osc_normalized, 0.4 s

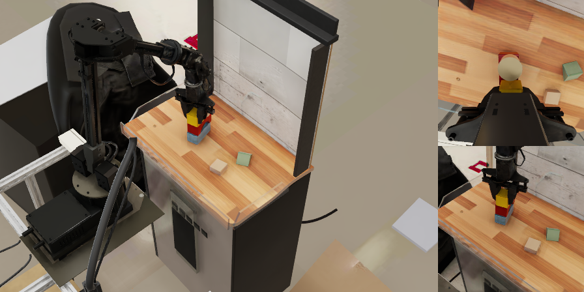R 278 34 87, 1 -1 -100, 28 -96 1, 29. Camera -314 -683 980, 46 50 -73, 73 -68 0

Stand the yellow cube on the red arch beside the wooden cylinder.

[-0.004, 0.003, -0.025, 0.000, 0.000, 0.000, 0.36]
